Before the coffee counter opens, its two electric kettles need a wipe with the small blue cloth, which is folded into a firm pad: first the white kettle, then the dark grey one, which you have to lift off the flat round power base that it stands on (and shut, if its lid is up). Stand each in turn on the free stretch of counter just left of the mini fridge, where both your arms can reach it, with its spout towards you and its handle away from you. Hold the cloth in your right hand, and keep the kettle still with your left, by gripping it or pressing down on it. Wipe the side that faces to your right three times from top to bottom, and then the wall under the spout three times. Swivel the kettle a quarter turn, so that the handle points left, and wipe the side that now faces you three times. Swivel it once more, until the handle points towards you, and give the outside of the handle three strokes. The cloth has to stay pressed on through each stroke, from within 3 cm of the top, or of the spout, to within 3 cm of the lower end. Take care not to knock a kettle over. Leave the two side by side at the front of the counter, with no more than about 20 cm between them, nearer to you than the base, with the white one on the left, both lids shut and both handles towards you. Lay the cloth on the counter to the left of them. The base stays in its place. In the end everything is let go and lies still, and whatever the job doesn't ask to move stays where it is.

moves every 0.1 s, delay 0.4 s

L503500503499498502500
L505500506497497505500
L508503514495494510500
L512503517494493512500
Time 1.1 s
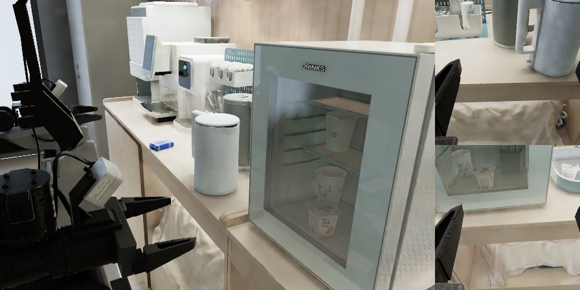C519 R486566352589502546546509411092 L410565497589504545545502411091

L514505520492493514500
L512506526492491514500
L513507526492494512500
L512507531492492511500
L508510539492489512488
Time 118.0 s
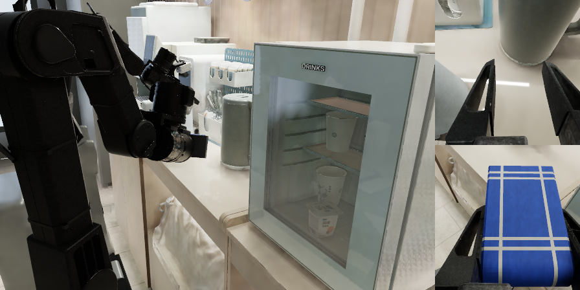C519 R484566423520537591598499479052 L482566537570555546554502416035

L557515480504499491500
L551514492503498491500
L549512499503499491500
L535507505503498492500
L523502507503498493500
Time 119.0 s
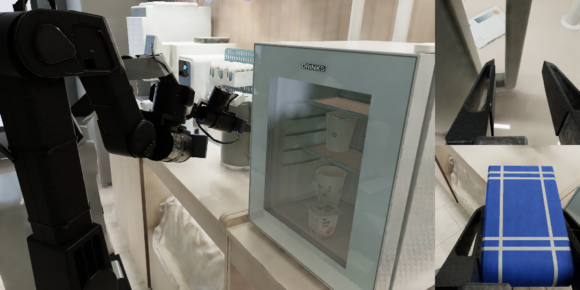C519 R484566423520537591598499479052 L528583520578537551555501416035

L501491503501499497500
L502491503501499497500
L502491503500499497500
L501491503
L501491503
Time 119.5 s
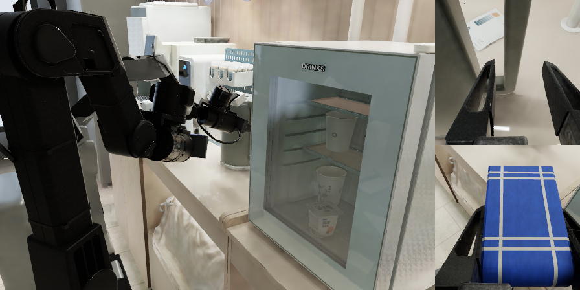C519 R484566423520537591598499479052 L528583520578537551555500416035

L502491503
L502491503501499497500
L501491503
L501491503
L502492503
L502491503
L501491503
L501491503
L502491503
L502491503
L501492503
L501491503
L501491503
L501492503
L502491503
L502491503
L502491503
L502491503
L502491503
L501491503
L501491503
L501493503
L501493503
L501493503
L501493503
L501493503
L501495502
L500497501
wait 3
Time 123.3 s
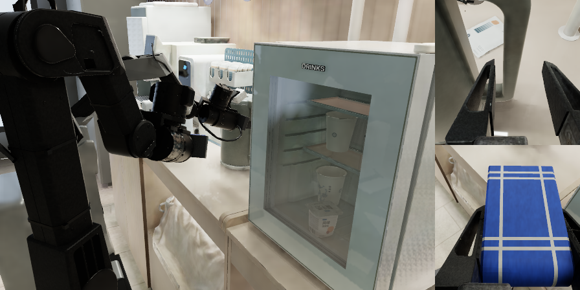C519 R484566423520537591598499479052 L530580521579534551555499416035

L516510512
L514509511
L510507507
L507505504
L504504502
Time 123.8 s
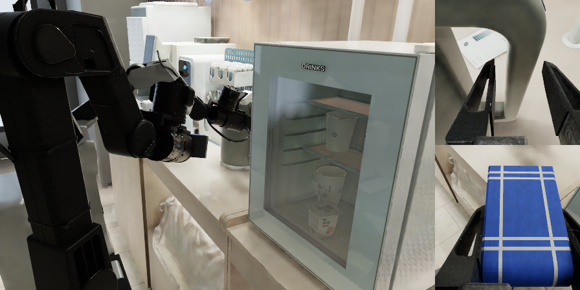C519 R484566423520537591598499479052 L537583527579534551555499416035

L502503501
L500503501500500501464
L500503501500500501464
L500503501500500501479
L500503501499500501482
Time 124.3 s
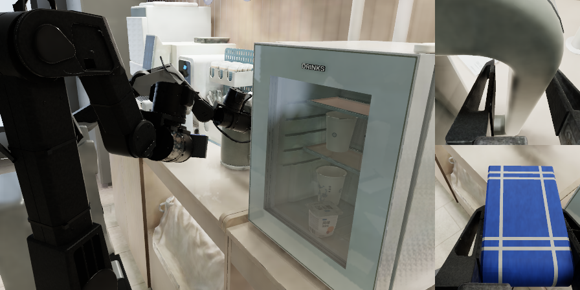C519 R484566423520537591598499479052 L540584529579533551555499416035

L500503500499500500482
L500503501499500500482
L501495501500500499490
L503487501501500497490
L503482501502500496490
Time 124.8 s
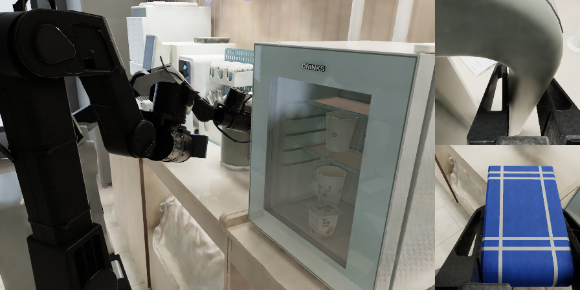C519 R484566423520537591598499479052 L540584529579534552555500416018

L504476501503501495490
L505471501505501495490
L505465500508502494490
L505460500511502494490
L505455499512502493490
L505449500508501492490
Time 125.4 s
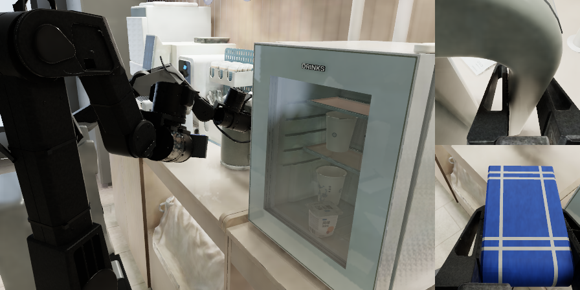C519 R484566423520537591598499479052 L540584529579534551554501416018

L504446500505500491490
L504439500504500490490
L504436500504500490490
L501441495504498491490
L497448490504496491490
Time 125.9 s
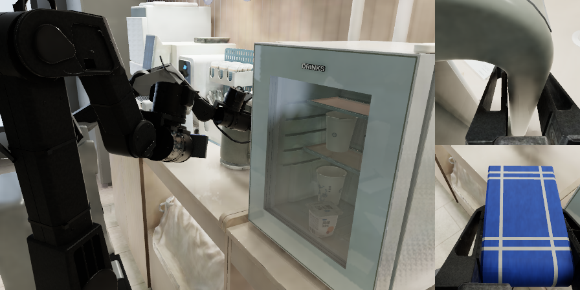C519 R484566423520537591598499479052 L540583529579533552551510415019

L492459480503493492490
L488468471502492493490
L487473467502492494490
L487473468502492494490
L485471471502492494490
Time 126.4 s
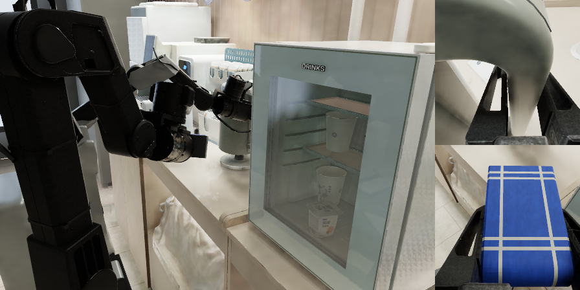C519 R484566423520537591598499479052 L539574528576531556556510418019

L484473472502491495490
L483477473502491496490
L483482472502491496490
L483492472502491497490
L482500472502491498490
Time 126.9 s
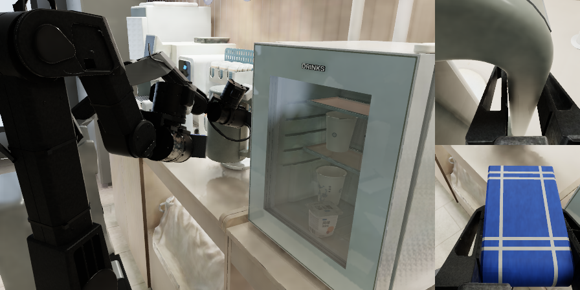C519 R484566423520537591598499479052 L531575514566532568569510428019

L486501478502493498490
L491501485502495499490
L496498494502497498490
L499497500503498498490
L500497501502499498490
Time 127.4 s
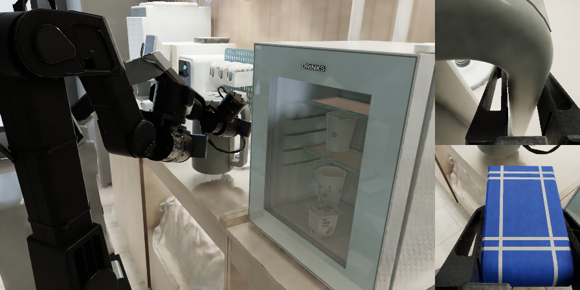C519 R484566423520537591598499479052 L522578501554531578580509441019

L500498501
L499498502498498496490
L499498502494497493490
L499501502495497495490
L499509502495498497490
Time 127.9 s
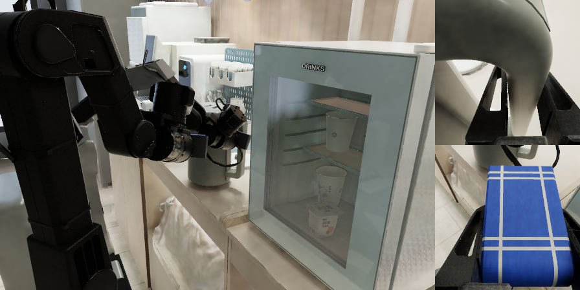C519 R484566423520537591598499479052 L520586498552532579581510443019

L499507502
L499504502
L500504502
L500504503
L499504503
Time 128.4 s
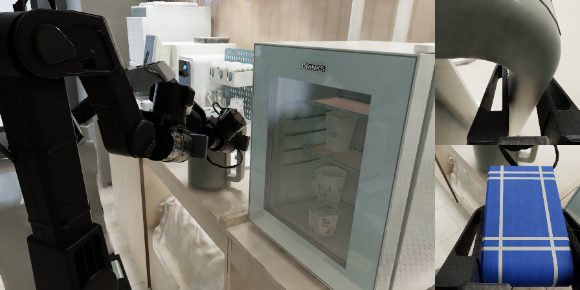C519 R484566423520537591598499479052 L520588498552534578583500445018

L499505503
L500504502
L499505502
L500504503
L500504503
L500504502
L500504502
L499505503
L499505503
L499504503
L499505503
L499505503
L499504503
L499505503
L500505503
L499505503
L499505503
L500504502
L500505502
L500505503
L499505503499500500518
L499504502499500500518
L499504503500499501514
L500502502
hold
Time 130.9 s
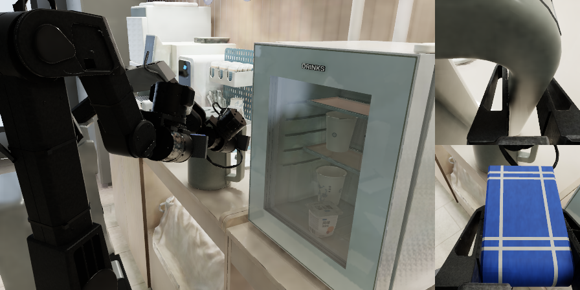C519 R484566423520537591598499479052 L520588498552534578583500445019

L500502501
L500502501
L497500496
L494497491
L489493483
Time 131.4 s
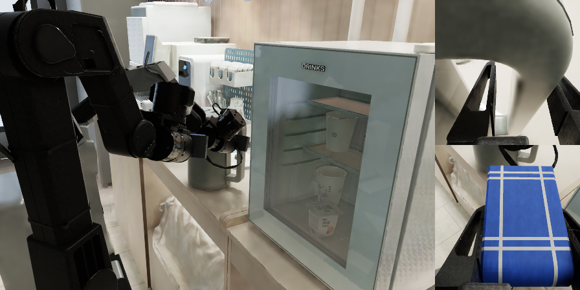C519 R484566423520537591598499479052 L520588498552535578584500445034

L487489476
L486488473
L485488474
L488487477499506503500
L492485479498510507500
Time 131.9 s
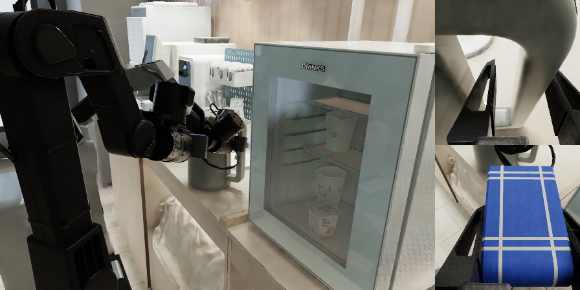C519 R484566423520537591598499479052 L517588496550535579585500447034

L496478481496514508520
L498473482496517509520
L499467485496519509511
L500464488496520509500
L502466494497520508500
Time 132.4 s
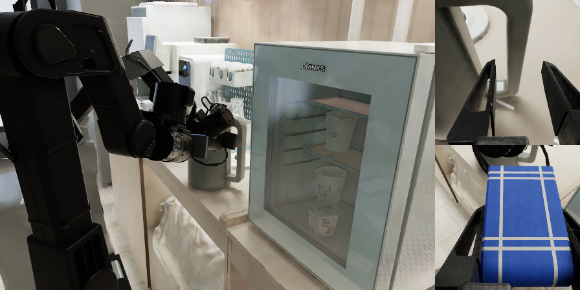C519 R484566423520537591598499479052 L511582485555540573579504438039

L504468498497520507500
L505474503497519506500
L505477507497518505500
L505481511497517504500
L504484513497517504500
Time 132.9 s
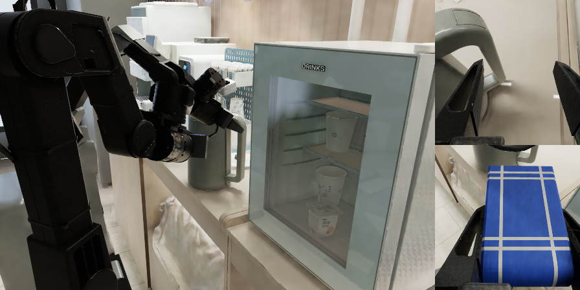C519 R484566423520537591598499479052 L512568478569555547550512414054

L503487517497517503500
L502489519497517503500
L500492522497518502500
L500495522497518501500
L498499524497518502500
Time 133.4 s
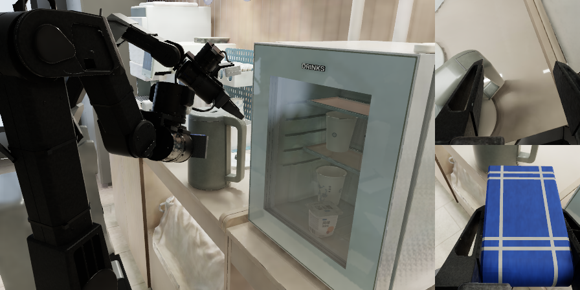C519 R484566423520537591598499479052 L514560480574564519516511402054

L498502522497518501500
L498506520497517501500
L497508518496517501500
L497509514496517500500
L497511513496517499500
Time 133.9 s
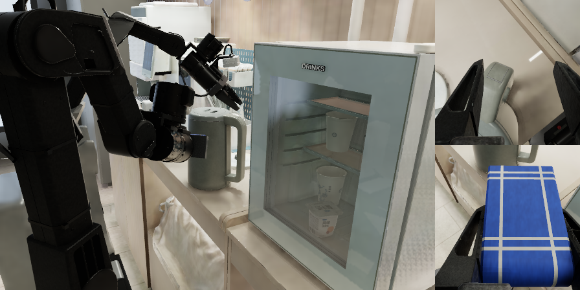C519 R484566423520537591598499479052 L514557489573567489480506402054

L498509508497513499500
L499507505497508499500
L500502501498504499500
hold
hold
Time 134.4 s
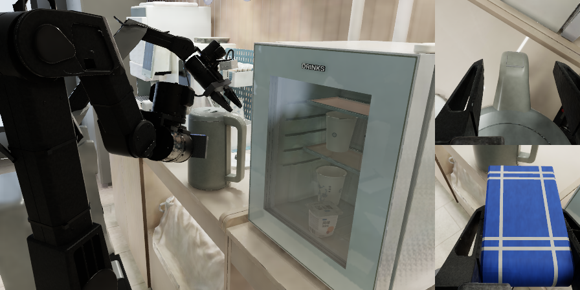C519 R484566423520537591598499479052 L512561496566565463450501413054

hold
hold
L503509497502500502500
L505519494503499504500
L506524493503499505500
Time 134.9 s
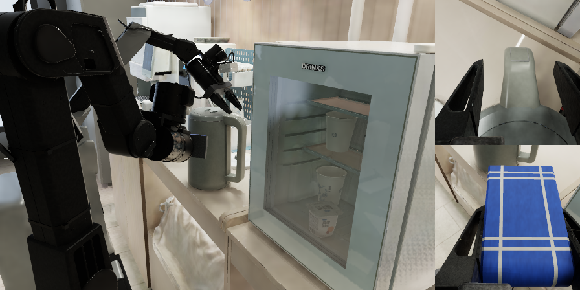C519 R484566423520537591598499479052 L512562497564564458446500416054

L505522492502500505500
L504516495502501504500
L503510496
L502505498
L501502498
L501501499501500500460
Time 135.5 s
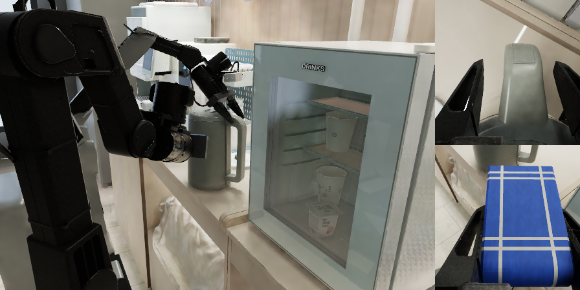C519 R484566423520537591598499479052 L514570495561569462447500415054

L501501499501500500460
L500501498500500500460
L500501499500500500466
L501501499500500500466
L501501499500500500466
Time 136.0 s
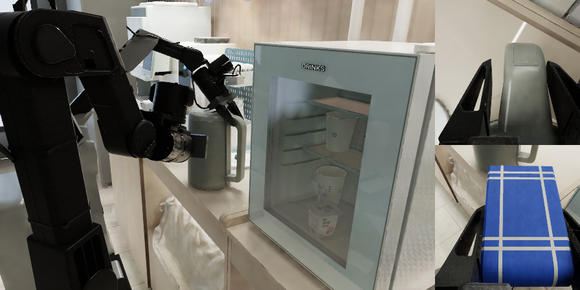C519 R484566423520537591598499479052 L514572495560571462447500415038

L504497502500496499490
L507494504500491498490
L509494509500485498490
L509495513500480498490
R506500511499501501490 L507495514500479499490
R511500522499504501490 L506494514500479499490
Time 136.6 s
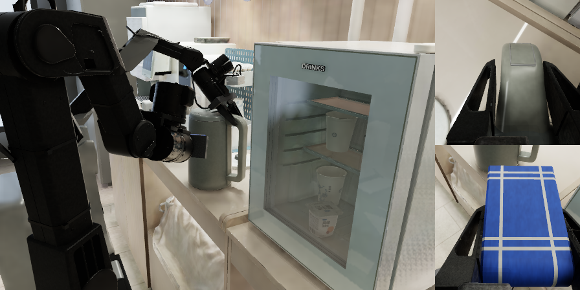C519 R484566423520537591598499479052 L515572496561570464450500413035

R518500538498507501490 L505495514500479499490
R520501549498508501490 L503494514500480498490
R521501554498508501490 L501495514500480498490
R520503553498508500490 L500495514500479498490
R519502550499508500490 L499495514500479499490
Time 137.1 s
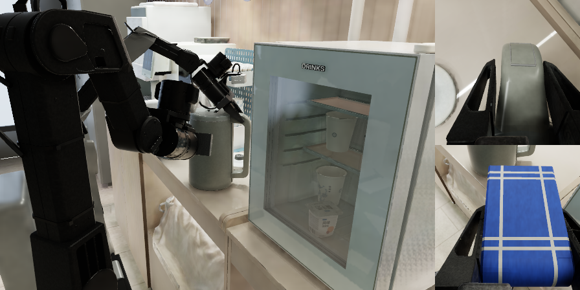C519 R487566429523538589597500475052 L519572504570571489485499401035

R517503548500508500490 L498495513500480499490
R516503545500508500490 L496495513500480498490
R515504543500507500490 L495495513500479498490
R514504540500507500490 L496495509500484498490
R513504538501507500490 L498496504500490499490
